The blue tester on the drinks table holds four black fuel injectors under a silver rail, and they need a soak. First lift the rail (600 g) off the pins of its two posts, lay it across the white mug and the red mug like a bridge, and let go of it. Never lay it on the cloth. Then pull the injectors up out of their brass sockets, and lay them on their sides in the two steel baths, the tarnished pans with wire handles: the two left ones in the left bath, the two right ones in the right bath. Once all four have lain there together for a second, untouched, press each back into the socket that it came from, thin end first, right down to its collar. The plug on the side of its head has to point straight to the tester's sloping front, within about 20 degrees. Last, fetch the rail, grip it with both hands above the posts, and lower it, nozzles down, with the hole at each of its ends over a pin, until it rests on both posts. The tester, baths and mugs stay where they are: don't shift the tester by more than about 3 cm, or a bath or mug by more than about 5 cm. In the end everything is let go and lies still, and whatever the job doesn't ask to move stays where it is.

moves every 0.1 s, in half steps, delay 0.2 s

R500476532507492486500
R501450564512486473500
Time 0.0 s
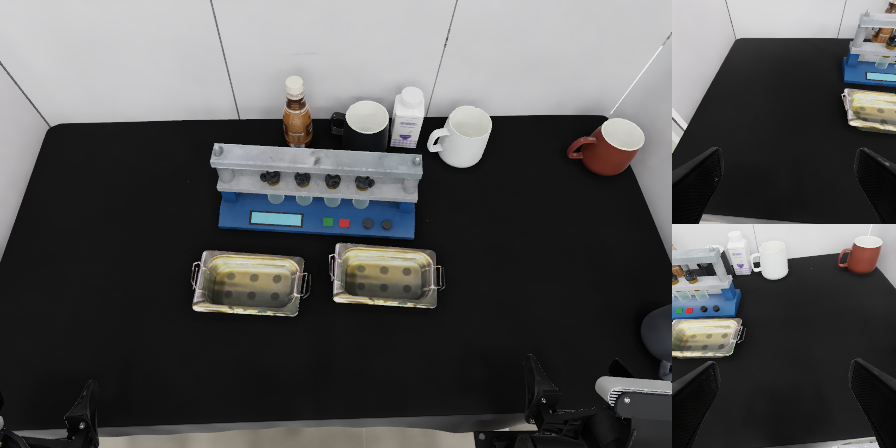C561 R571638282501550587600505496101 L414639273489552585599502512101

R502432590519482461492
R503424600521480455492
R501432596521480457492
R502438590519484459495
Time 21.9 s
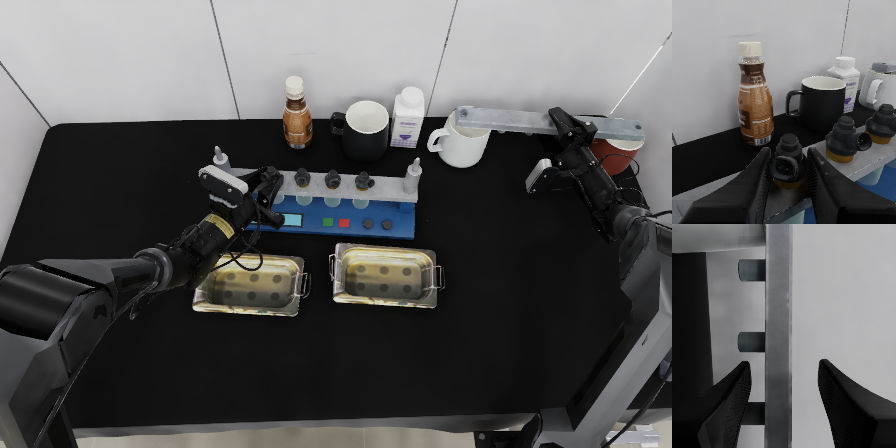C561 R600661399471499596498400498051 L473661367551515585586499448027

hold
R505498486 L502474502506500496490
R510494471 L504448506512500495490
R518494445498502498500 L504436506515500493490
R525486430498504494500 L504424506517500491490
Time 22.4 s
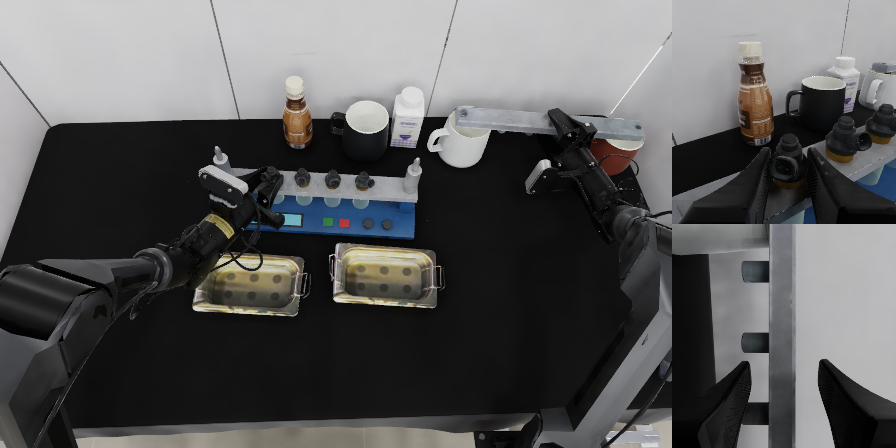C561 R600662398471500596499400500051 L473661367551515585586499448027

R516466423493502508500 L506418506519500489490
R505452424488500523500 L506418506521500489490
R481446426487498537500 L506432506519500491490
R465446427487498541500 L506438506517502491490
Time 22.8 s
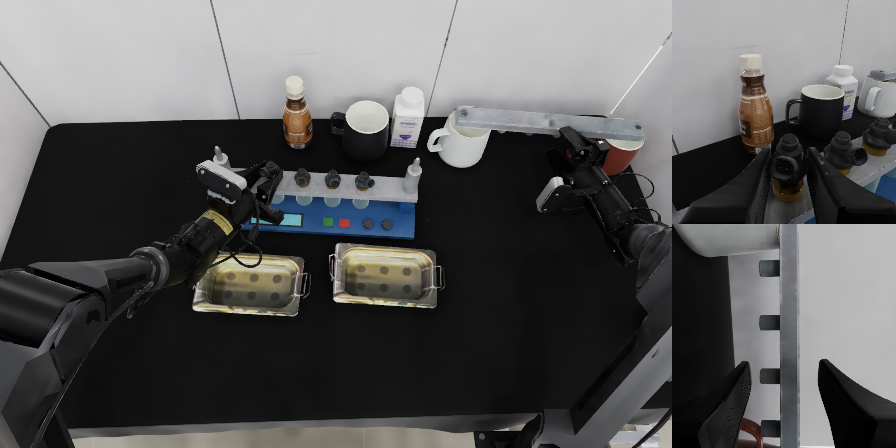C561 R604662387473505596501400506051 L473657367552512585585499448027

R468460448492498529500 L504450504513500493490
R459466453492498528500 L504454502511500493490
R449468450490498529500 L502462500508500495490
R447470452492498529500 L502466500506500496490
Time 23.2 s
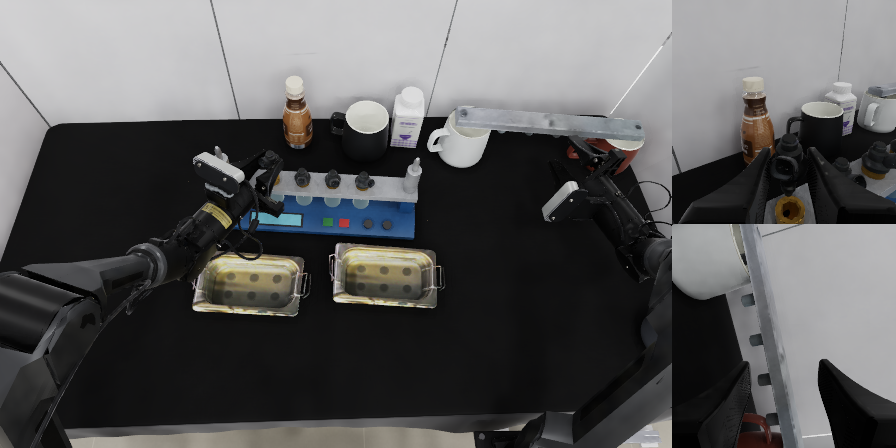C561 R599656377472508596521403514051 L474651368552507585585500448027

R447474458492498528496 L501466490499498492490
R444476464494496526500 L499466482491496489490
R442476466494498526500 L500468474485496487490
R442476466494498526500 L498476470481494487490
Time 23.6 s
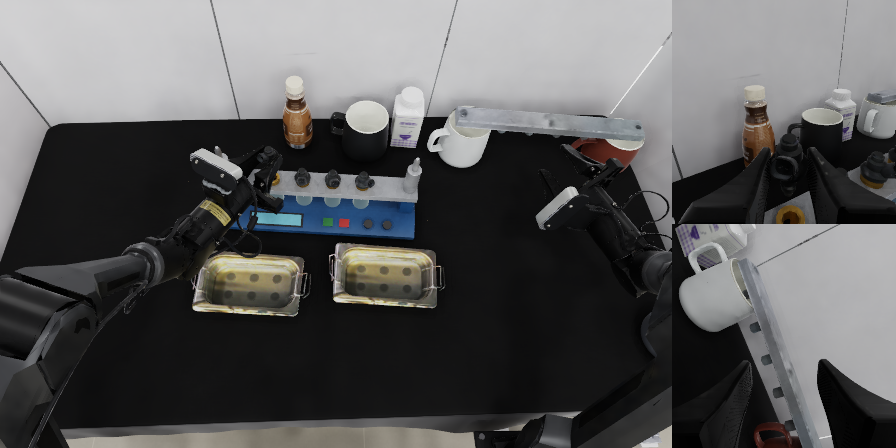C561 R592653369470510595536409521049 L473648368552506585586499448027

R432478463492500526500 L496482470477492484490
R426480463490500527500 L496486470473490482490
R420484462488500527500 L496488472473490482490
R444488472492502522500 L498490478479492486490
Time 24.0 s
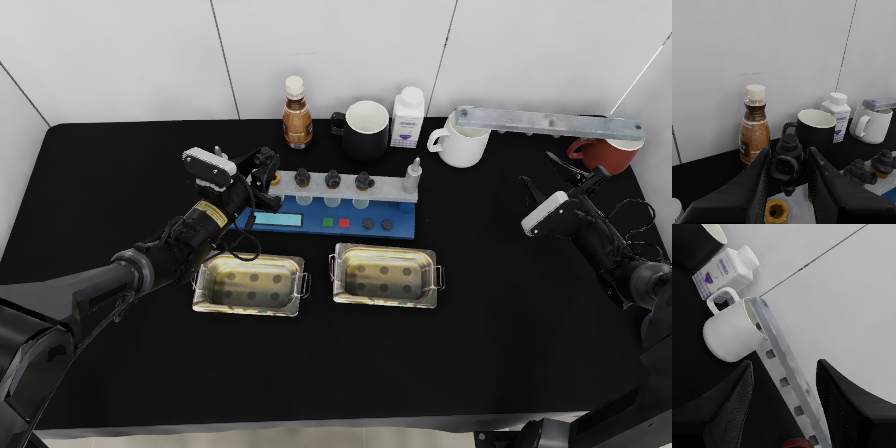C561 R581650363467511594548416526048 L473645364549512586587488452027

R444490476493502520500 L496494478481492487490
R436490475490502521500 L494494475479492484490
R424490471488500525500 L494494472475492482490
R444492476492502522500 L498492478481492485490
